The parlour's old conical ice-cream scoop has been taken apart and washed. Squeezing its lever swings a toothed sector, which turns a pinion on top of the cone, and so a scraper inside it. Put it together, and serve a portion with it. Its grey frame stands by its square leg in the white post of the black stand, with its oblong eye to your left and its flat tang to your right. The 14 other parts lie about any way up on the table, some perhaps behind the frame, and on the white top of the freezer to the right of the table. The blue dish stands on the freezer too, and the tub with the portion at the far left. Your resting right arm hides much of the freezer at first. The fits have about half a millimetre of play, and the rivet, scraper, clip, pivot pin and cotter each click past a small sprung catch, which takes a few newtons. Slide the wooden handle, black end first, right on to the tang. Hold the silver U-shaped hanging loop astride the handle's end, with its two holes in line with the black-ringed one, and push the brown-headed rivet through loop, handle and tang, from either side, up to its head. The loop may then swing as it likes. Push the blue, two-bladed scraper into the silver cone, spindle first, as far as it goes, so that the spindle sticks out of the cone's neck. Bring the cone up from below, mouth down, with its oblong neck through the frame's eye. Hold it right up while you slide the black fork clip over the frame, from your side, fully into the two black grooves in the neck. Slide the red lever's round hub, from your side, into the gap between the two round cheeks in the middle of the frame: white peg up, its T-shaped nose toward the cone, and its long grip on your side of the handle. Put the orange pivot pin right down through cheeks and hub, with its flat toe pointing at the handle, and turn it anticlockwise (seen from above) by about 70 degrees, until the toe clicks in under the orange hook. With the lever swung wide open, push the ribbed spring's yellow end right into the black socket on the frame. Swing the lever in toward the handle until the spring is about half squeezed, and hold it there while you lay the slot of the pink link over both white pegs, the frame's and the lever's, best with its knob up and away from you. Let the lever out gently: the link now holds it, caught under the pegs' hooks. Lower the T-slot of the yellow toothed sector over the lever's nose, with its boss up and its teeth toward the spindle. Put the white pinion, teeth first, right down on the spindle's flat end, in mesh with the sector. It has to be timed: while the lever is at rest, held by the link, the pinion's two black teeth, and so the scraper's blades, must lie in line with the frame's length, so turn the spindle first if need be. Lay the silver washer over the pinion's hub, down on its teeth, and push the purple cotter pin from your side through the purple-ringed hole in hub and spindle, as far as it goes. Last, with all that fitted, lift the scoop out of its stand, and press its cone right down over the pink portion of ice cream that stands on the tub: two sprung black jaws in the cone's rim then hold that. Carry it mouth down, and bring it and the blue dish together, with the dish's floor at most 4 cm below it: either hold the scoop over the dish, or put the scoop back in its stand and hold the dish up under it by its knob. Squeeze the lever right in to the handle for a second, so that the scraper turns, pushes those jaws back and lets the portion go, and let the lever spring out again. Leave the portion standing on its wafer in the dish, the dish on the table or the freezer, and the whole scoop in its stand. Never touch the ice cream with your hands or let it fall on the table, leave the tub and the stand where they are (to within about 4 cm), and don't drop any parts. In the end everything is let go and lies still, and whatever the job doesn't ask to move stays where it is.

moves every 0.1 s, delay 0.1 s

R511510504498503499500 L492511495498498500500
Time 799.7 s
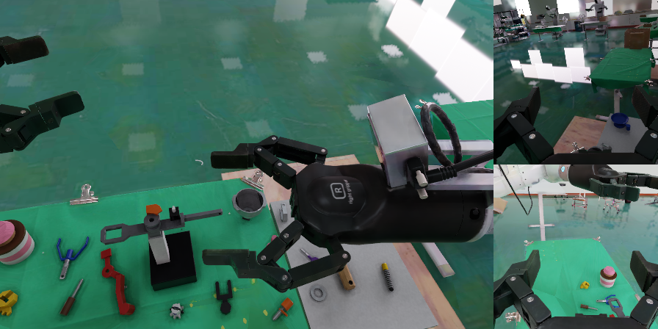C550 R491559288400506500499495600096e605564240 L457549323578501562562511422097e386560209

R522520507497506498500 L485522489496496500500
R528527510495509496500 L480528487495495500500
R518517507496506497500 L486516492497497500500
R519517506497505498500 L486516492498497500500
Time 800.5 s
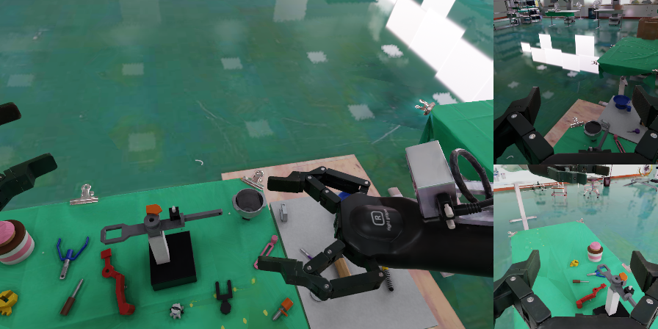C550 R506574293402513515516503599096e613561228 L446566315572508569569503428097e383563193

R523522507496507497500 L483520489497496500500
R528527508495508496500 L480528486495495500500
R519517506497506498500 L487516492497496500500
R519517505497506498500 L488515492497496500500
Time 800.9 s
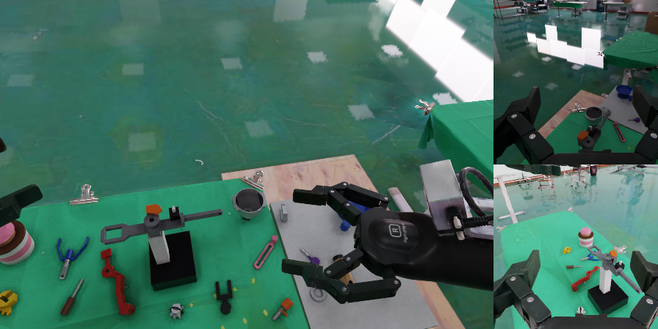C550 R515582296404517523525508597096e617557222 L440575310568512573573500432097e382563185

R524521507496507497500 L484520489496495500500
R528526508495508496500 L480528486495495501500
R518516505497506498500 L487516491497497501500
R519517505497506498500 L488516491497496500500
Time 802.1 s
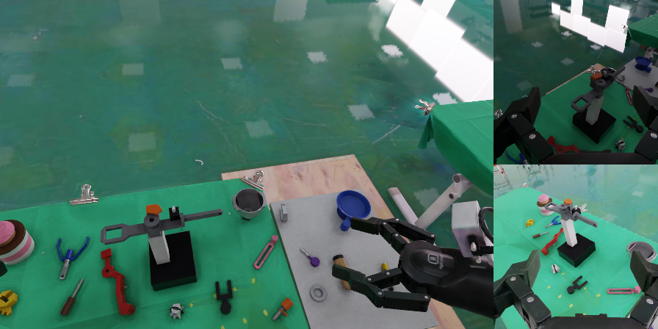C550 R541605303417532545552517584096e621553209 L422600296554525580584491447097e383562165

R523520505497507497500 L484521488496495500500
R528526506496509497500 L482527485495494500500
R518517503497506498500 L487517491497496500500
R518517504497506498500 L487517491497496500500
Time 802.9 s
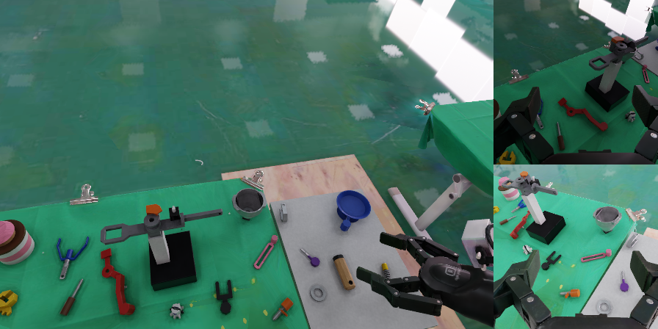C550 R558620307428541556567519572096e621553204 L411616287543534583590487459097e386561157

R524520505496507497500 L485521488496495501500
R529525505496509497500 L482527484495493500500
R519517503497506498500 L487517490497495500500
R519518502497506498500 L487518490496496500500
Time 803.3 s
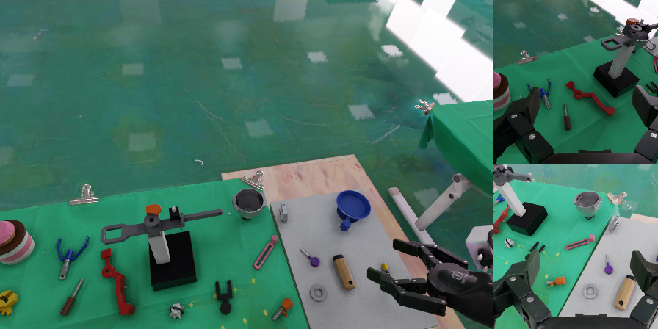C550 R568628309436547561575520563096e621553203 L405626282537540584593485466097e388562153

R524521504497507497500 L483521488496495501500
R527525503496508497500 L481526484495494501500
R518518501497506498500 L488518489497496500500
R515514502497505498500 L489514491497496500500
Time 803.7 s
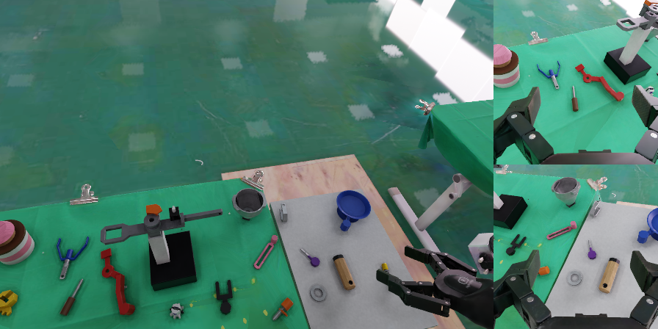C550 R577636311444552565581519555096e621554202 L399634277531545584595484473097e389562150

R514513501497505498500 L490513492497496500500
R514513501498504498500 L491513492498497501500
R511511500499503499500 L493510494499498501500
R509508501499503499500 L493509494498498500500
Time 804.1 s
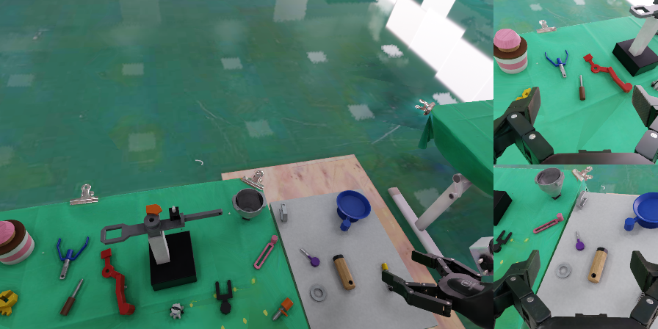C550 R582640312449555567585519549096e621554201 L396639274528547584596483478097e390562149

R506507501 L495507496
R506506500499502499500 L495507496499498500500
R506505500 L496506496
R505505500499502499500 L497506496499498500500
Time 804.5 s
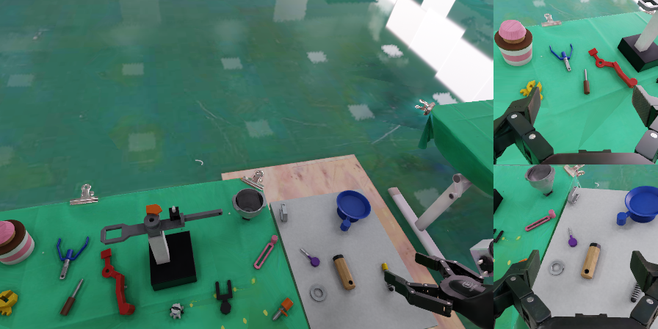C550 R585643312452556568587518546096e620555201 L394642272526549583597483480097e391563148

R506506501499502499500 L496505497
R503504499 L498504498
R502503500 L498502499
hold
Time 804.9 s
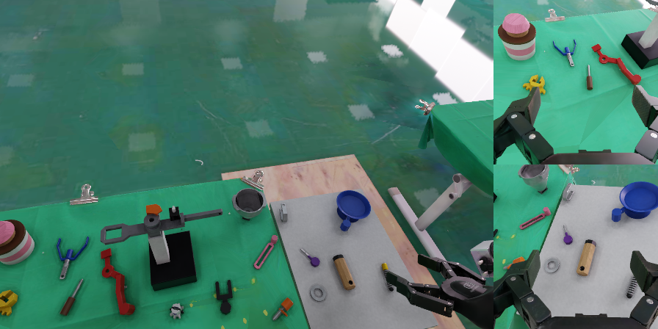C550 R587644312454557568588518544096e620555201 L393643271524549583597483482097e392563148

hold
hold
hold
R498512505493501498500
R497524511486501495500
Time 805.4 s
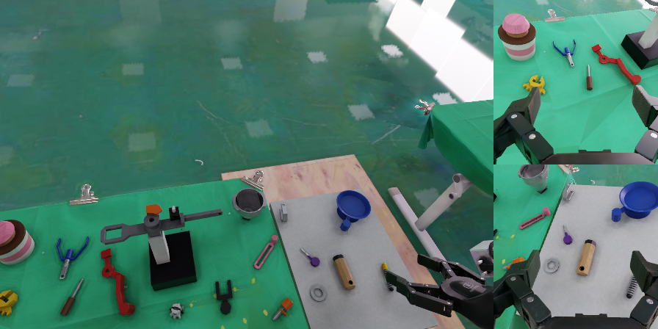C550 R586646312454559567588519543096e620555203 L393643271524549583597483482097e392563148

R497523515485500491460
R499520517486500489460
R497518515487501489460
R496515516488501489479
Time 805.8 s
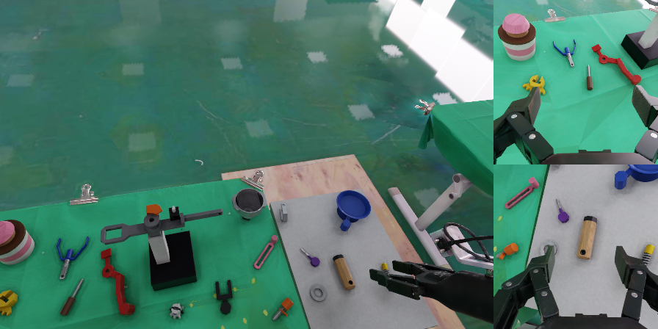C550 R584658315462577552591521535062e621548218 L393643271524549583597483482097e392563148

R493515515488501488491
R489515514488501488500
R486515512488501489500
R485515510488502490500
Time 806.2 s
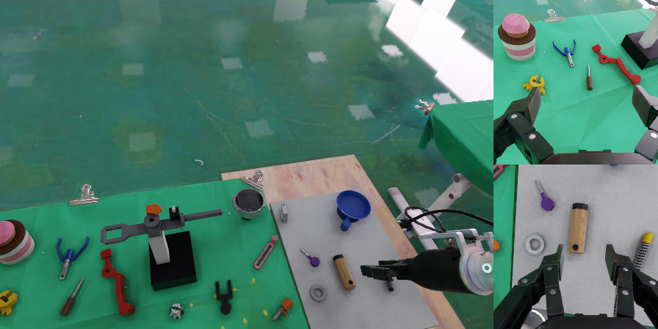C550 R583666319478591536596513526047e614551234 L393643271524549583597483482097e392563148

R485515508488503489500
R485515506488503489500
R487508505493501494500
R490507504497500498500
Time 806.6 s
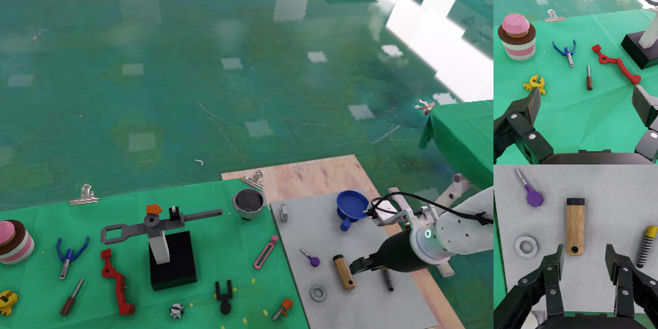C550 R580672320493597522598503519047e601556251 L393643271524549583597483482097e392563148

R498510501
R499511500499500499500
R498510501
R499509500499500499500
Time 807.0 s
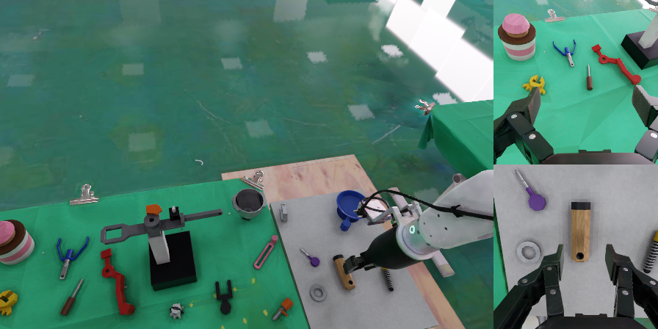C550 R578675322495598519598501519047e596558255 L393643271524549583597483482097e392563148

R498508500
R498508501499500499500
R499507501
R498504501
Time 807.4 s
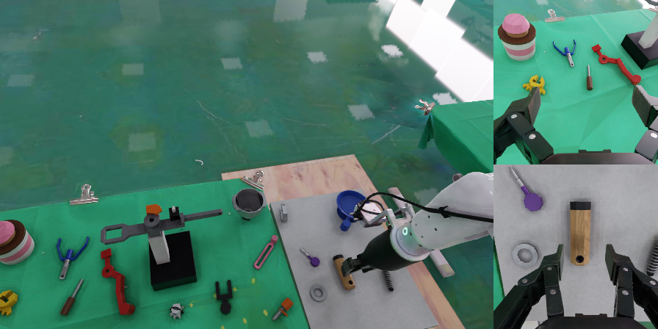C550 R578678322496598518598500518047e593559257 L393643271524549583597483482097e392563148

hold
hold
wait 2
R499511500
R497521501500499499500
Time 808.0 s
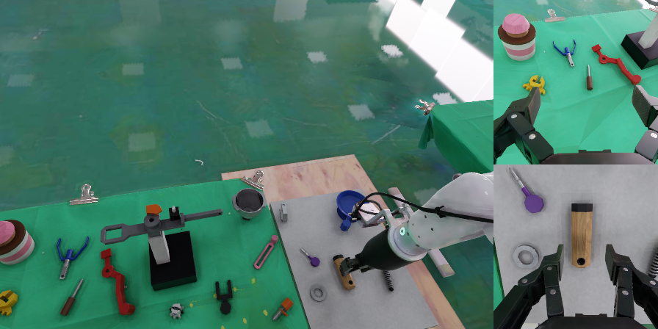C550 R577679322496598518598500518047e592559257 L393643271524549583597483482097e392563148

R495526500
R495524501
R497518501
R495512502
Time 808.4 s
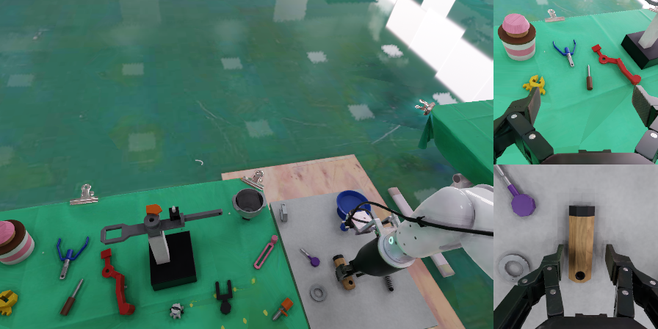C550 R577689323498598518598499520047e586564258 L393643271524549583597483482097e392563148

R495505502500500501466
R497502500500500500466
R500502500500500499475
R500503497500500500488
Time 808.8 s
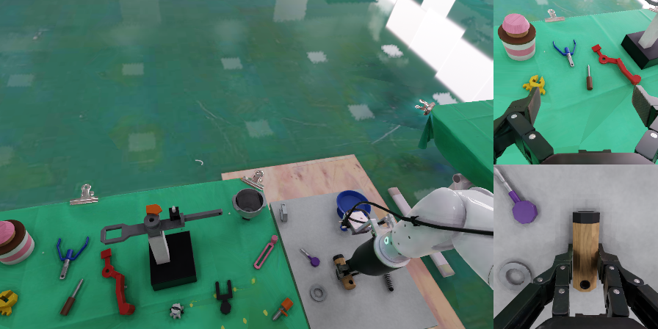C550 R576690324497598518598499519026e584565259 L393643271524549583597483482097e392563148

R500503497500500500488
R500503497499500500488
R500495497
R500488497
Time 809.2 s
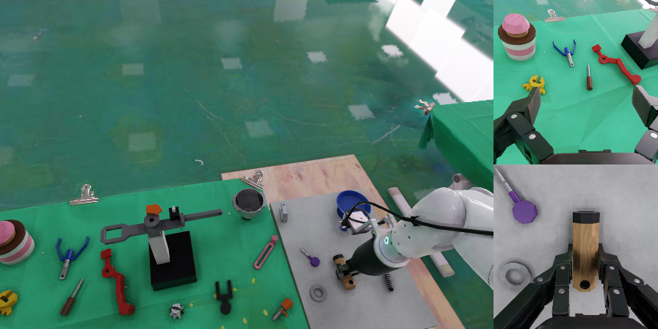C550 R576690324497598518598499519026e585564259 L393643271524549583597483482097e392563148

R502477499
R505470501
R505480502
R505493501
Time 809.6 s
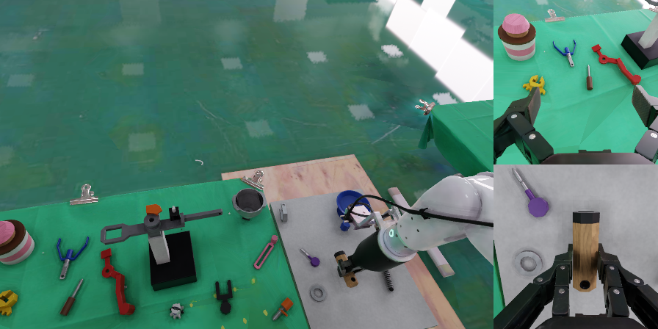C550 R575682323497598518598500520026e588561259 L393643271524549583597483482097e392563148

R503499499
R502499500
R502499500
R502499500
R502499500
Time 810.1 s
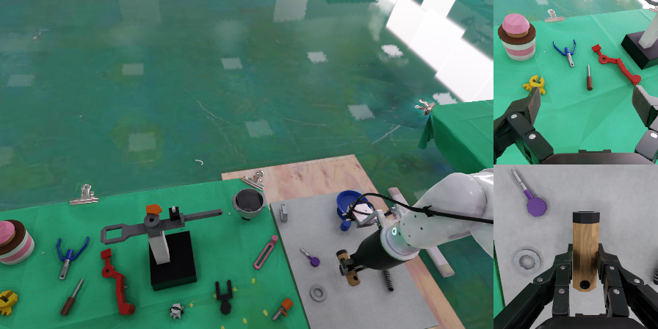C550 R576681323497598517598500520026e589561259 L393643271524549583597483482097e392563148

hold
hold
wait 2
R496499506504496499490 L513500508497501497500
R493498511508492498490 L526499516495501493500
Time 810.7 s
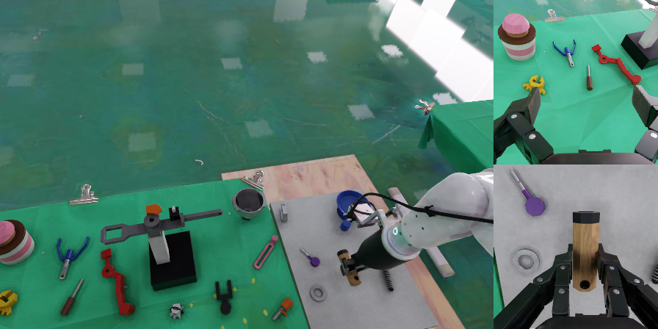C550 R576681323497598518598499519026e589560259 L393643271524549583597483482097e392563148

R493500511508490498490 L532497521495502492500
R500502505504494499490 L517500512497502495500
R498500506505495499490 L517499512497502496500
R494499509508493498490 L524500515495501493500
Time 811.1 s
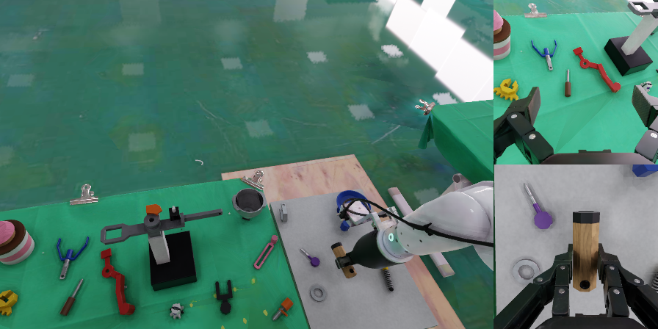C550 R573680328497596528595495530026e593562255 L403643277531552579594471482097e387561154

R492499510509490498490 L532496520496502492500
R497501504505494498490 L517498512497501496500
R497500505505495498490 L518498511497501496500
R493499509507492498490 L525499515495501493500
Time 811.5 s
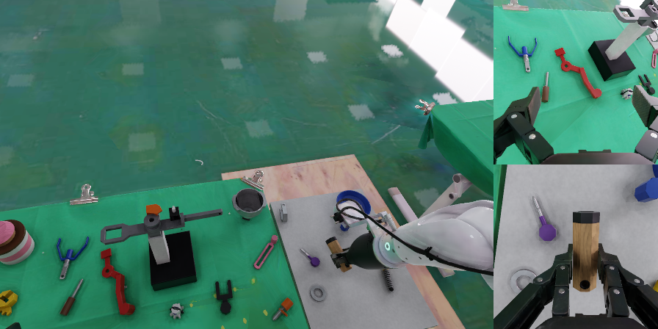C550 R570679332496593537592489539026e597563251 L413643283537553576590460483097e384560160

R492499509509491498490 L532496519495502492500
R497500504505495498490 L517497512498501496500
R495500503505495498490 L518498511498501496500
R492497508508493498490 L526499515495500493500
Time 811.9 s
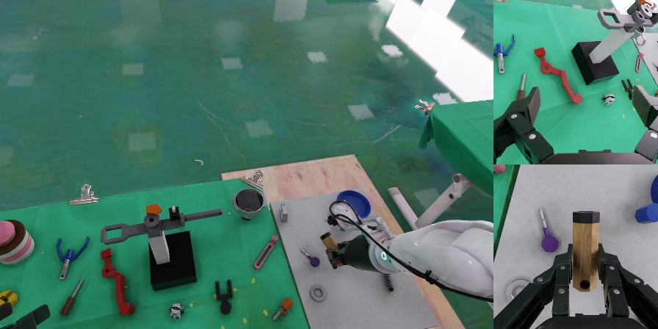C550 R568678335494589545587482546026e599565247 L423642289543554572586451485097e382560168

R489498508509491497490 L532496520495501493500
R496499504505495498490 L519497512498501497500
R493498505505494499490 L519497511497501496500
R491496508508493498490 L525498514495501494500
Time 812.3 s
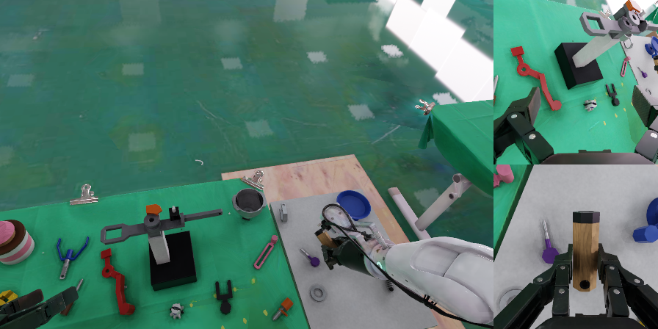C550 R565677338492584553582475552026e600567244 L433641295548554569581443488097e381561176

R490496508509492497490 L532495519495501493500
R493499503505495498490 L519499510497501496500
R490498503506495498490 L519498511497501496500
R487496506508493498490 L525498514495500494500
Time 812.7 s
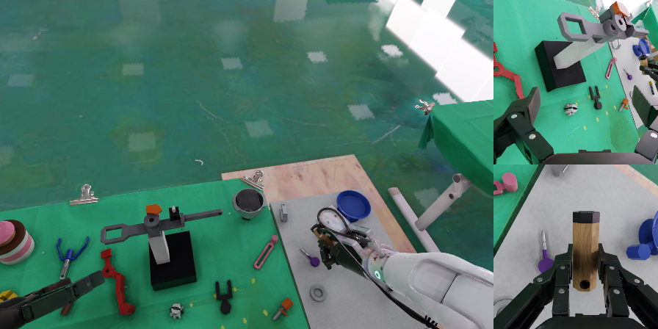C550 R563675341491579561576466555026e601569240 L442640300553554565576436491097e382563184

R484497504509491497490 L535494518495501493500
R491498502505495498490 L520498510497501496500
R489498501506495498490 L519497511497500497500
R487494505509493497490 L525498514494499495500
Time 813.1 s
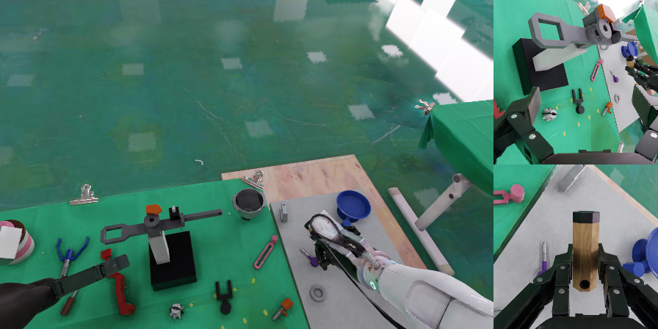C550 R559673344488572568569457558026e600574235 L452639306558554561571429496097e383564193

R483495502509492497490 L534493518495501494500
R489497500505496499490e491519480 L520497511497501496500
R489497500505497499490 L520498509497500496500
R486495501508495497490 L526497513495499494500
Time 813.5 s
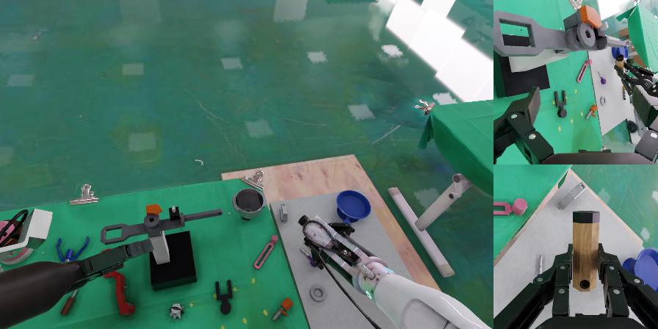C550 R555671346485565574562447559026e597581228 L462637311561554558566424501097e386565203

R481494500509494498490 L534493518495500494500
R488500497504498501490 L520496510496501497500
R489497499505497499490 L520497509496501497500
R487491501509495496490e477518477 L525497513494499495500
